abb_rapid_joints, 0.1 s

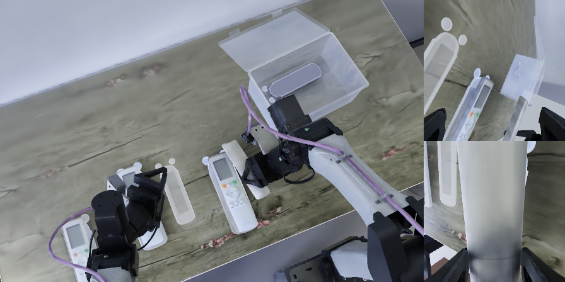R joints 3 84 51 -51 -29 -2, 252 -135 112, 8 49 -87, 14 -87 -48, 42. L joints -14 78 26 14 30 -76, 306 65 116, 54 -65 -54, 43 -33 84, 75. Camera 72 38 1047, 29 -12 -95, -37 -93 0
T_ROB_R: MoveAbsJ [2.9,83.7,51.2,-50.9,-28.9,-2.4], vmax, fine, tool0;
T_ROB_R: g_MoveTo 42.4;
T_ROB_L: MoveAbsJ [-14.5,78.2,26.0,14.4,29.6,-76.0], vmax, fine, tool0;
T_ROB_L: g_MoveTo 75.0;

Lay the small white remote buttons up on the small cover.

T_ROB_R: MoveAbsJ [2.0,86.3,56.1,-53.1,-44.9,2.2], vmax, fine, tool0;
T_ROB_R: g_MoveTo 39.4;
T_ROB_L: MoveAbsJ [-11.1,78.5,19.8,38.6,39.4,-85.7], vmax, fine, tool0;
T_ROB_L: g_MoveTo 75.1;
